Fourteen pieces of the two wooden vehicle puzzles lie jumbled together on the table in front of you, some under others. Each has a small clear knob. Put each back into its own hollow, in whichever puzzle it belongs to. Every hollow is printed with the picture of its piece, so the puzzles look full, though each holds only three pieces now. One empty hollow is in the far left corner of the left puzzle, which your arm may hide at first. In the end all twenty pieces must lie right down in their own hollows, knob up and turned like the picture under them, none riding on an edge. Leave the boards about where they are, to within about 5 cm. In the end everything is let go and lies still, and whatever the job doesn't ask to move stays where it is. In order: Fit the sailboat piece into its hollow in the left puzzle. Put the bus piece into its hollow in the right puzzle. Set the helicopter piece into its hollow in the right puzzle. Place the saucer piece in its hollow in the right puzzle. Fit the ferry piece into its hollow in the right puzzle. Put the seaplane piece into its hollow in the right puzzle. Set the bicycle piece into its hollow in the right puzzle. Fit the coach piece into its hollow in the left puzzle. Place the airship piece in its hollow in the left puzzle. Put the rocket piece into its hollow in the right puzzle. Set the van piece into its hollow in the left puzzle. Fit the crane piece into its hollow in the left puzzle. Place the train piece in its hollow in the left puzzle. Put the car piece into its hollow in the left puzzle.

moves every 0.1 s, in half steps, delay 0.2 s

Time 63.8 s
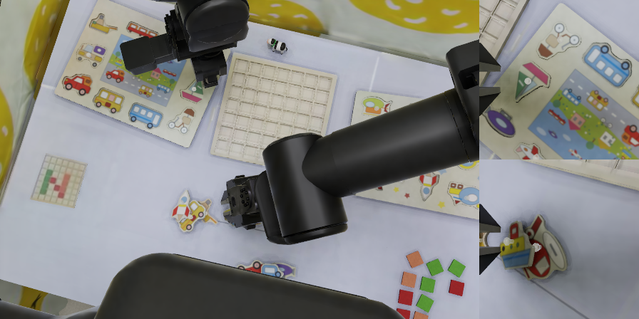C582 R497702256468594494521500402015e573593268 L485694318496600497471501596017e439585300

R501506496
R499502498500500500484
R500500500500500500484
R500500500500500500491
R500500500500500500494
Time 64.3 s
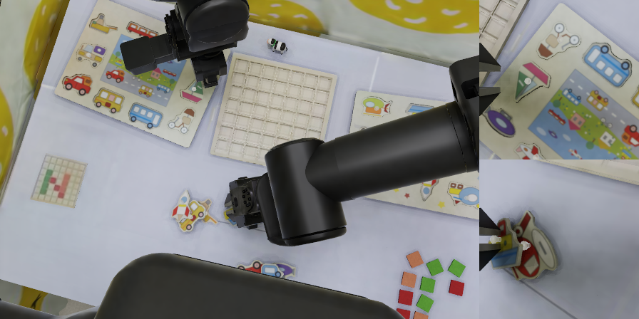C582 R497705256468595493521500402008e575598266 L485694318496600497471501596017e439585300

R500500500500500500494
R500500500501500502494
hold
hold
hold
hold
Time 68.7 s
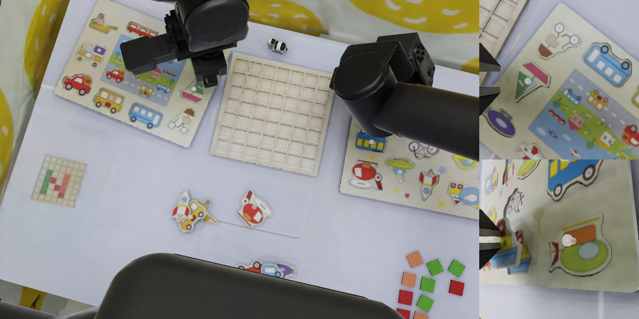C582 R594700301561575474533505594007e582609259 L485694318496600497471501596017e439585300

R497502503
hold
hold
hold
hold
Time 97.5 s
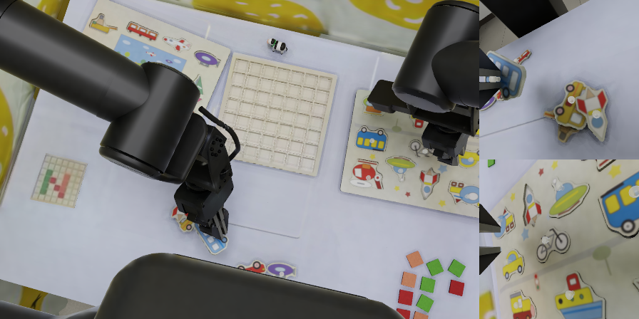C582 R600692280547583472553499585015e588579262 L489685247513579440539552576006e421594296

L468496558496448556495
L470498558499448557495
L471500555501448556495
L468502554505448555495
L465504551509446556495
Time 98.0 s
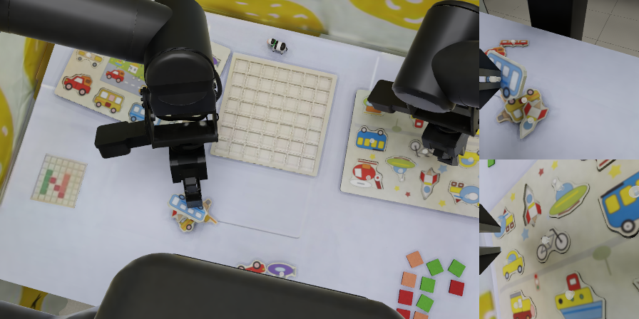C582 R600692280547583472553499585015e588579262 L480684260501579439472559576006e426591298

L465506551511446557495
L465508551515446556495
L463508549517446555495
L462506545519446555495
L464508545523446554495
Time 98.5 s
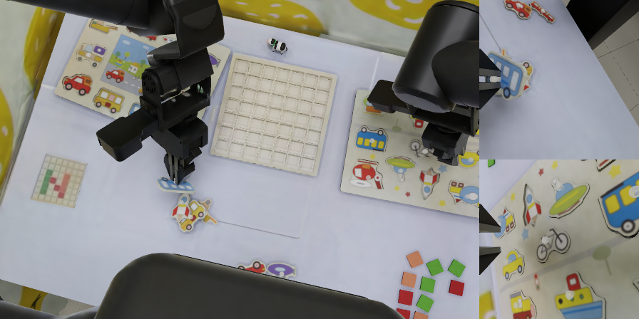C582 R600692280547583472553499585015e588579262 L473684270490582443417525550006e432582300

L466508538524446551495
L469506535526446549495
L471506534529444546495e490462495
L473506534530444543495e492468494
L475506529531444541495
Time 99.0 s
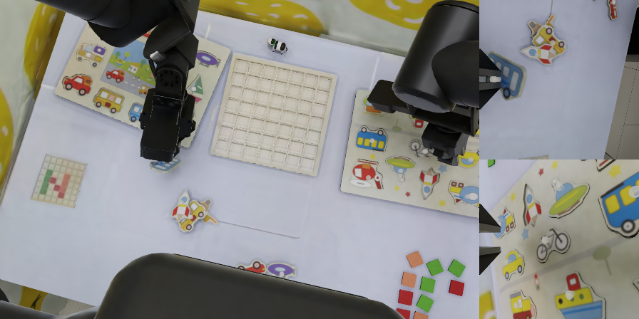C582 R600692280547583472553499585015e588579262 L465687280478586454403476502006e435571299

L476508530533444540495
L477508528535444537495
L477510528538444534495e513498500
L482514529539444532495e509514503
L487516525540444529495
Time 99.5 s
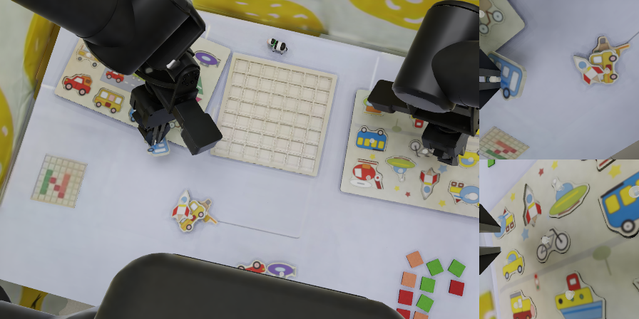C582 R600692280547583472553499585015e588579262 L460690288469589466427455449006e437566299

L484522524542444527495
L487524525543444524495
L485530528539448519495e492574507
L488536529536454516495e485584505
L488542521524466509495
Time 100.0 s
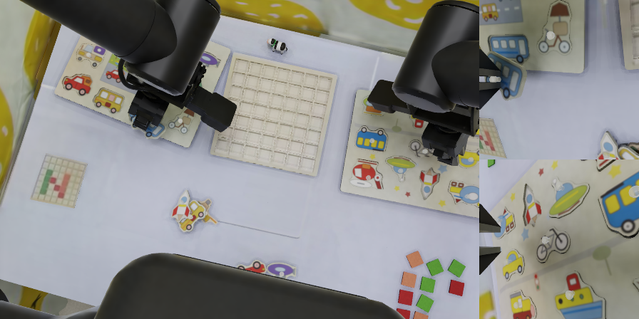C582 R600692280547583472553499585015e588579262 L453695297459590485480475405006e439575300

L491542518514478506495
L492524509507490502495
L498508501
hold
hold
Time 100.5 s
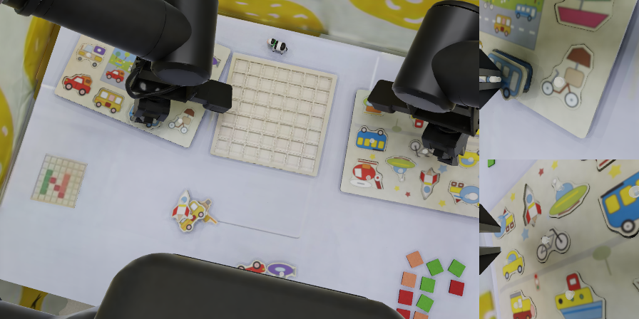C582 R600692280547583472553499585015e588579262 L451702301457589489498487401006e438587300

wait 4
L498504501
L496506499501498502495
L496506499
L496506501
L499506504
L497504505503500501495
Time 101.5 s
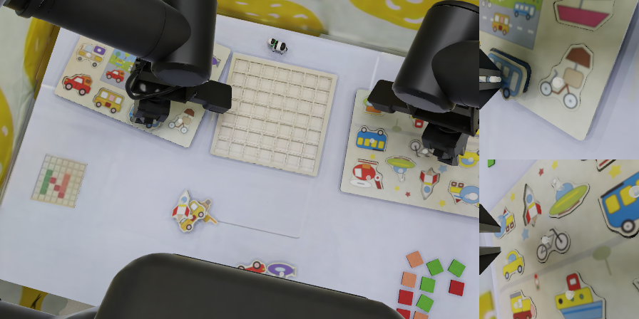C582 R600692280547583472553499585015e588579262 L450703301457589489499487401006e438588300

L497504503510500505495
L497506499514500506495
L505508494514500506495e521510500
L503506495514500506495e527508500
L500502500508500506495
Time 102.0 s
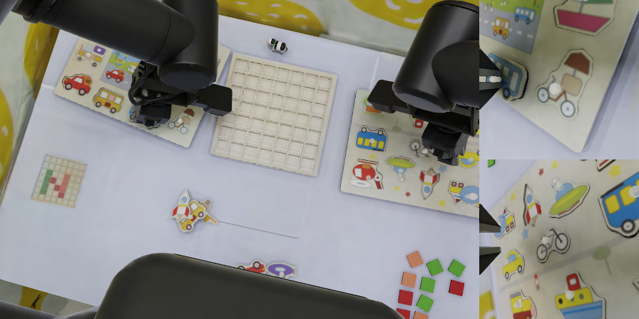C582 R600692280547583472553499585015e588579262 L450705301454589497500496400006e439590300

hold
hold
hold
hold
hold
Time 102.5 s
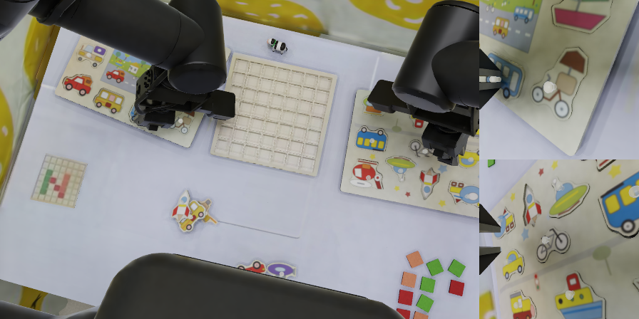C582 R600692280547583472553499585015e588579262 L451705301452588500500500400006e442590300

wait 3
L500500500500500500514
L500500500500500500512
L500494500500500500509
L500490500
L501476502
L501464504
L492454507
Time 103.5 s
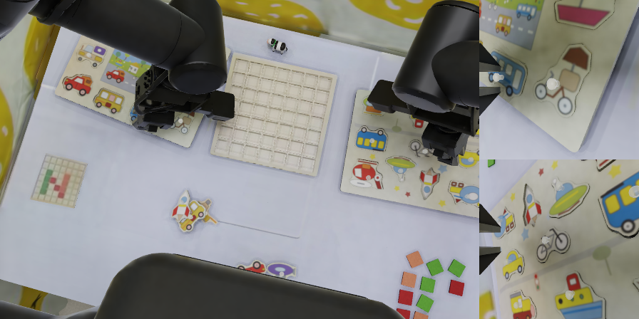C582 R600692280547583472553499585015e588579262 L450703300451587499500499400016e441588300

L481452506e480446502
L472458504e477446501
L468466506
L478482503
L492494502
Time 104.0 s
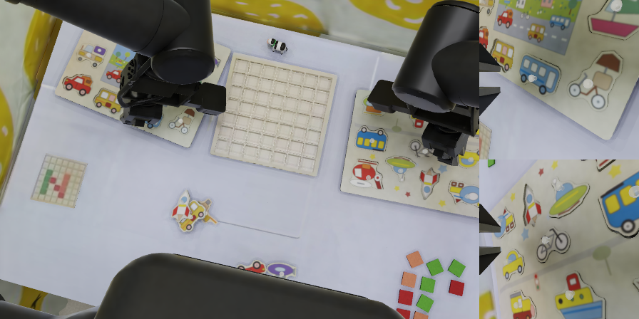C582 R600692280547583472553499585015e588579262 L445693300452587500500499400016e438580300

hold
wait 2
L519486481501502496500
L539476463498504492500
L570472434492508480500
L590474418489514472500
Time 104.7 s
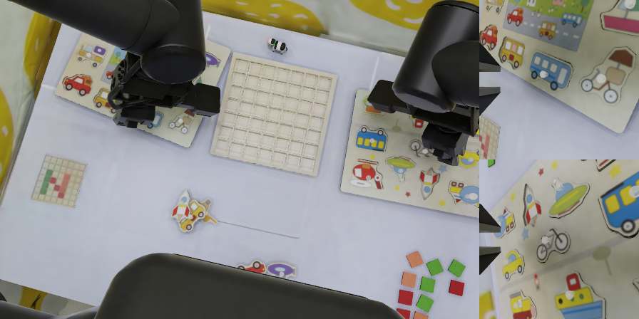C582 R600692280547583472553499585015e588579262 L447691297453588499499499400016e435577300

L596480405488516468500
L596488405487516466500
L594494404489516464500
L593498400489518464500
L592502398489518464500
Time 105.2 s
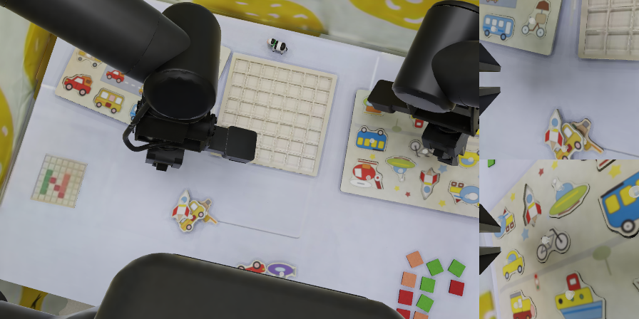C582 R600692280547583472553499585015e588579262 L468687277476597496486492401016e435576300

L594506398489520464500e509560501
L591512396491520463500e516574499
L593516394491518463500
L591522394492516467500
L589526397494516466500
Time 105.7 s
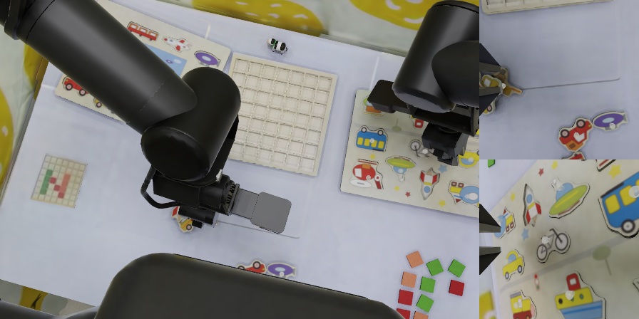C582 R600692280547583472553499585015e588579262 L494689251511599490466494406016e439590299

L579536404496514472500e538600476
L568542414495512478500e534602468
L551542434494506487500
L534538454496502493500
L517524480
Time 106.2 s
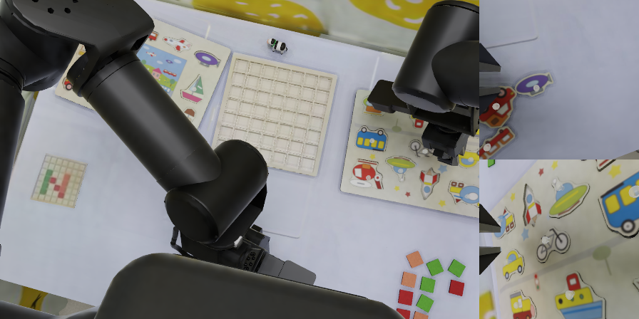C582 R600692280547583472553499585015e588579262 L512697230531594484455500411016e447608295

L503508491e500520492
Le494512495
hold
hold
hold
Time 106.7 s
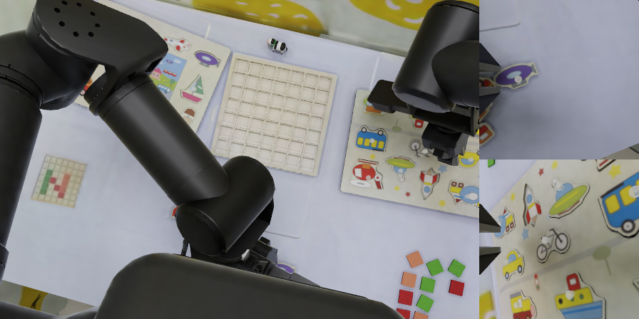C582 R600692280547583472553499585015e588579262 L514700228532593484455500411016e451614292

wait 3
L522508489500494508500
L542516481503488516500
L548518479502490512500
L535522485500494508500e525550465
L515520495e497548470
L508516491
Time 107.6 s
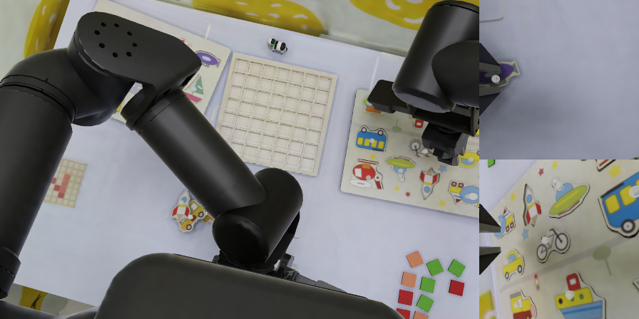C582 R600692280547583472553499585015e588579262 L521704226524596488461498408016e459619288

L501510497
L500508500
L499504498500498500484e489518491
L497504499500498500484e489516491
L499500498500500500491
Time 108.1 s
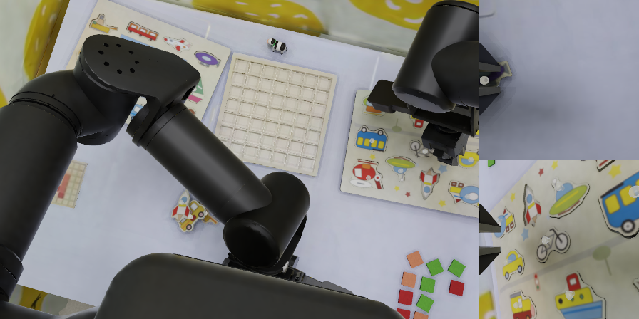C582 R600692280547583472553499585015e588579262 L522706225524596487462497408010e458624285

L500500500500500500495
L500500500500500500495
L500500500500500500495
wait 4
L500480500
L500460500
L496454526
L486458550501502497495e458482521
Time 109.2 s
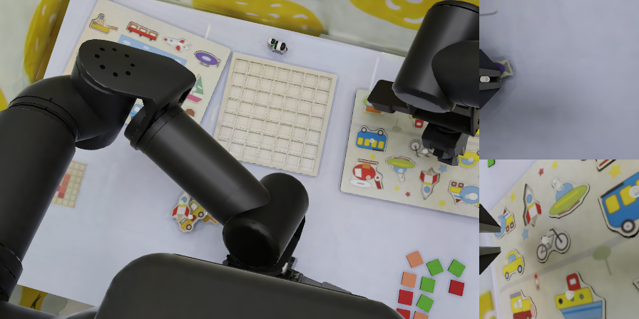C582 R600692280547583472553499585015e588579262 L522703224524596487462497407007e455624285

L473460590501506497495e427466533
L467460611498508494495
L461466631502508493495
L457472633502508493495
L454482629503510495495
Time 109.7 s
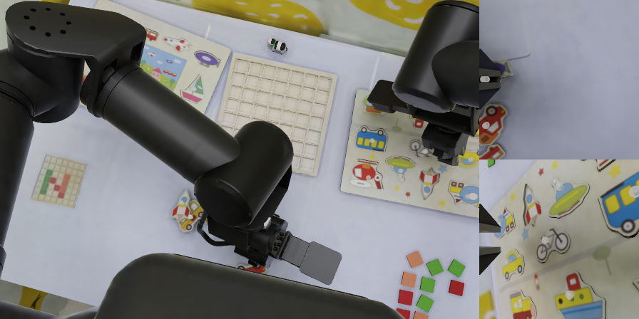C582 R600692280547583472553499585015e588579262 L514694245526595483457496410007e440614292

L452488630503510495495
L450492629501510496495
L449498633501510497495e421450489
L450504635503510497495e434470483
L450506631501508496495
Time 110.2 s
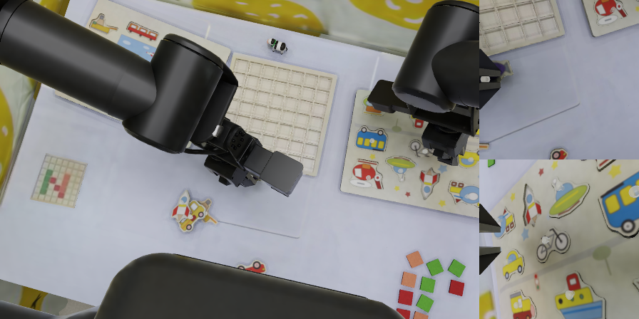C582 R600692280547583472553499585015e588579262 L505691273529594480448498415007e421596296

L449512631501508496495
L450514635501506496495
L449522633501506496495
L451526632503506495495
L456536614501506497495
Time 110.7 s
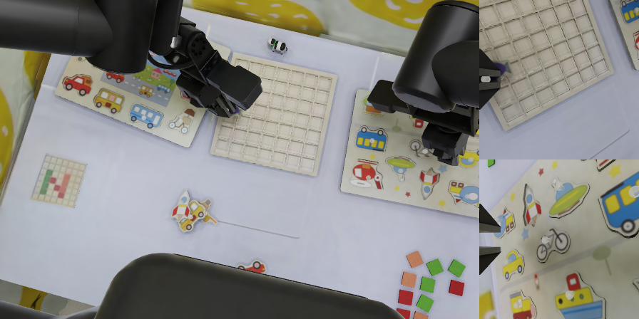C582 R600692280547583472553499585015e588579262 L493693308532592476439501421007e412594293

L462540602499506498495e537552503
L474540573e536552501
L482538552
L494522523
L499508509
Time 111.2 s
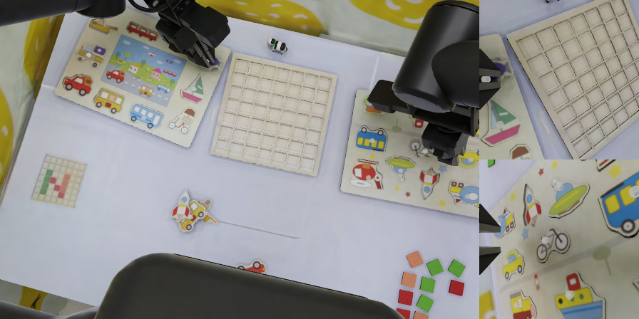C582 R600692280547583472553499585015e588579262 L484701330532591474435502424007e417602293

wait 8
L499504498
L499508498
L500508500
L497508503
L495506504503500501495
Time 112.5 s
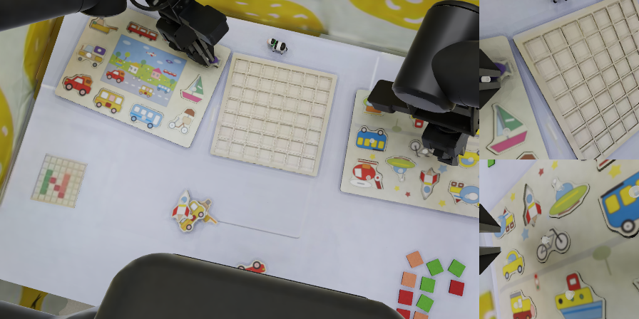C582 R600692280547583472553499585015e588579262 L484703331532591474435502424007e420604293

L493504504503500503495
L496504501505500509495
L496504501509500514495
L499504498511500515495
L501506497511500515495
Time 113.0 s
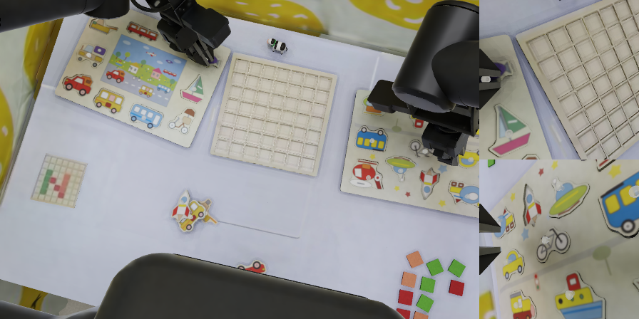C582 R600692280547583472553499585015e588579262 L483705331528594478435501424007e420604294

L499502498505502509495
hold
hold
hold
hold
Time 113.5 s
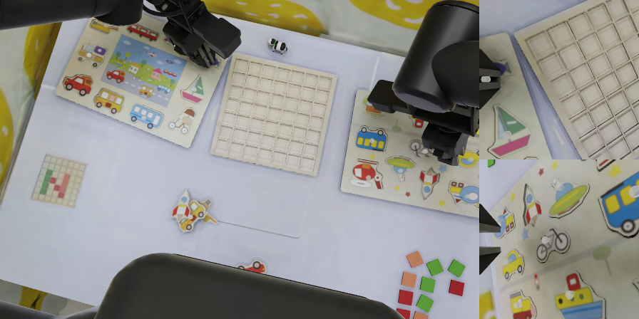C582 R600692280547583472553499585015e587579263 L484705331522596482435500424007e421601295

R473490500499498503500 L499500503500500500514
R446478502497496505500 L499500503500500500512
R405474513498490513500 L500494500500498500509
R384474519498486520500 L499488498
R369480517497484524500 L500476500
R369486516498484526500 L499466503
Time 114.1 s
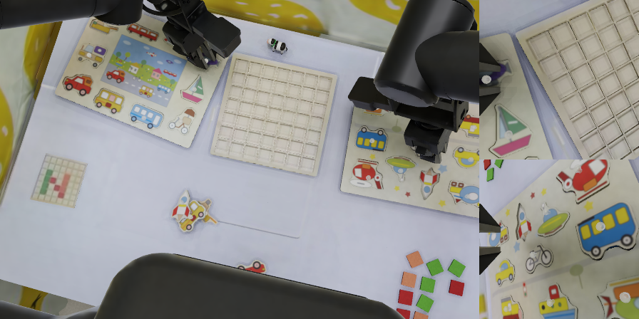C582 R584688282542586472548505588015e583576264 L484704331521596482435500424017e420600295

R368492507500484527500 L492456509
R369494503500484527500 L484450517
R369496495501484531500 L478458524
R368500486502486533500e501524502 L479466525
R371504477504486532500e508538500 L486482515
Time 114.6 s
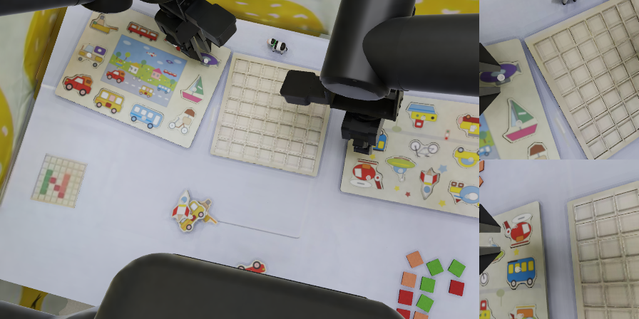C582 R551685284524594477533515593015e577575267 L480695333521596482435500424017e417596295

R371508469504488534500 L495492510
R372510458503488537500
R376512457505490536500
R380516449506490534500e506570494
R380518443506492534500e505582490
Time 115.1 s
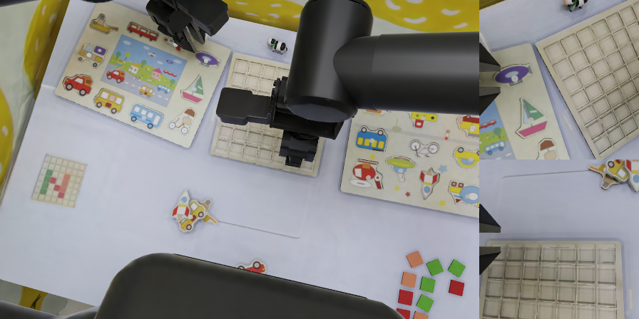C582 R519687277497599483517517597015e577584267 L479693335521596482435500424017e415595294

R381524434504494534500
R384526436504494534500
R396532440504494528500
R408538445503496522500e477586480
R433538460500498515500e477576480
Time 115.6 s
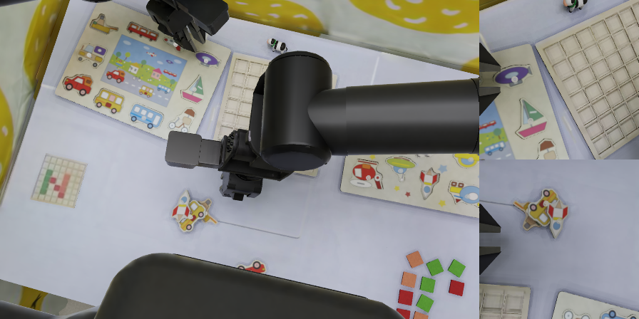C582 R490693264470595489507513599015e576600265 L479693335521596482435500424017e415595294

R451534469499500509500
R476518489
R492508494
hold
hold
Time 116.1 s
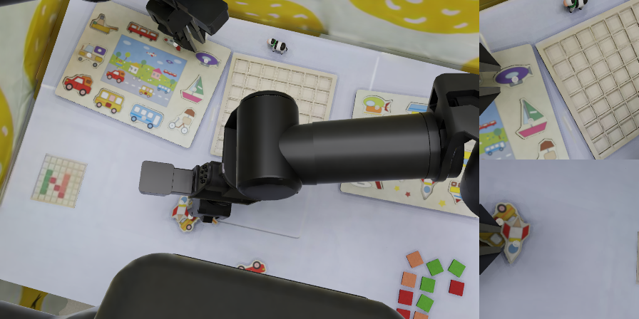C582 R480699258464593490505513599015e570611263 L479693335521596482435500424017e415595294

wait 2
R473508502
R445516505
R444520503
R461524504502500499500e462538487
R484522501e486536483
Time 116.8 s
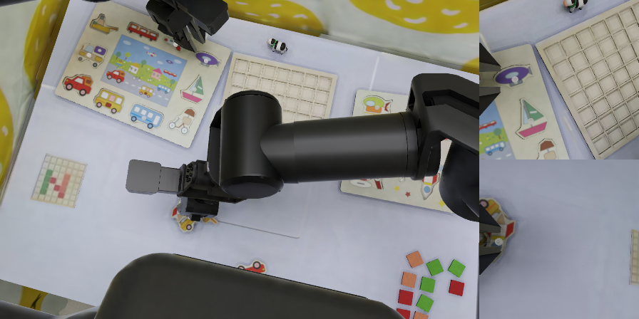C582 R472702259463593490505513599015e565614263 L479693335521596482435500424017e415595294

R495516491
R503508497
R504506501
R502504499500502500484e503514491
R502502499500502500484e503512491
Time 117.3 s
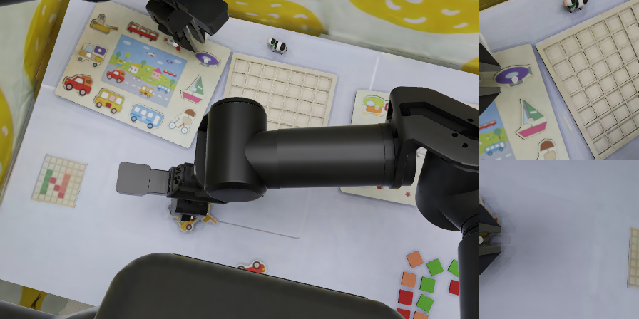C582 R470705259464593491505512599015e562619261 L479693335521596482435500424017e415595294

R501500497498500501491
R502500499500500500494
R503500501500500500494
R503500501500500500494
hold
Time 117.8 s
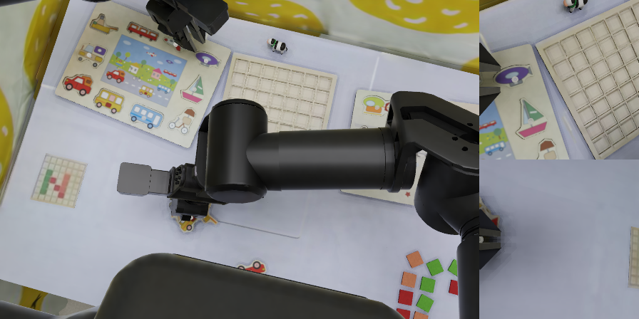C582 R470706259464593491505512599007e562620260 L479693335521596482435500424017e415595294

hold
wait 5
R500492500
R500482500
R498464501
R498452501
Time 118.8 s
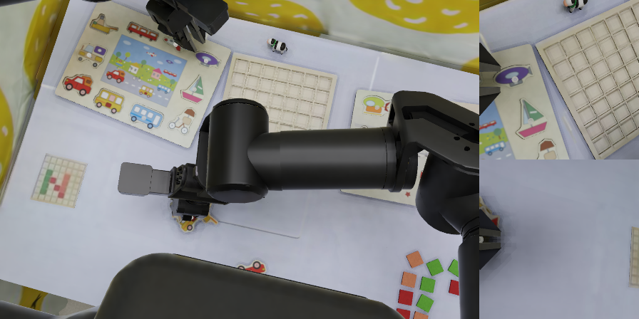C582 R470705259464593491505512599007e563619260 L479693335521596482435500424017e415595294

R522454504504492499494e521490502
R548462506505482496494e539478503
R575468506510464493494
R591470510517448488494
R601478508518438484494
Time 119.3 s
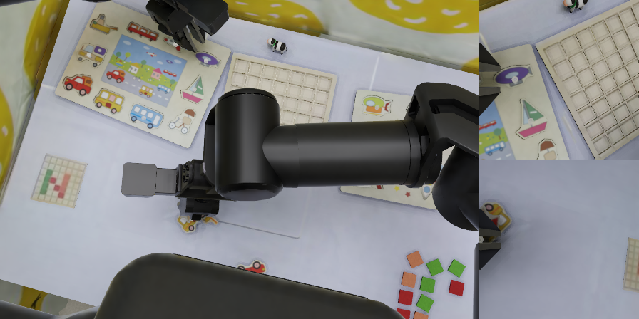C582 R478694259467594489492508599007e568611262 L479693335521596482435500424017e415595294

R599484509516436483494
R599488509514436483494e528402510
R599490509512436484494e530414501
R595494504505436484494
R594496506503434484494
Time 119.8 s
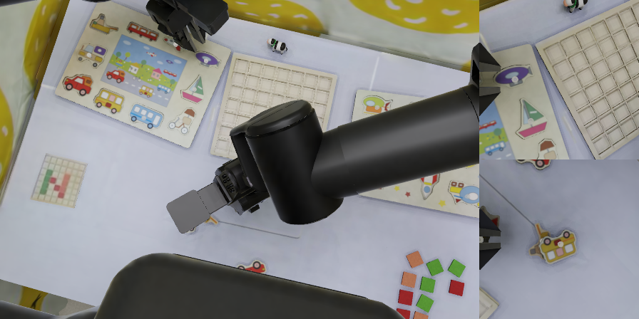C582 R502690261485598488439500579007e576587267 L479693335521596482435500424017e415595294

R596496512503434484494
R596498512501436483494e522458489
R591498511497436484494e526476488
R588502506494438487494
R588500513492436488494
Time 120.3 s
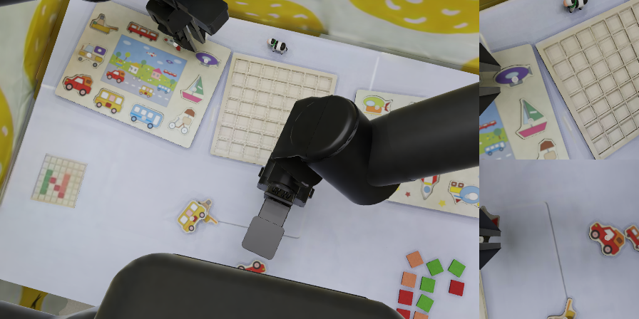C582 R522689261504599486406508534007e579572266 L479693335521596482435500424017e415595294

R590500512490436486494e507492496
R588502515487438485494e510508497
R582506508484440488494
R582506508482438489494
R585506509479438488494e494522506
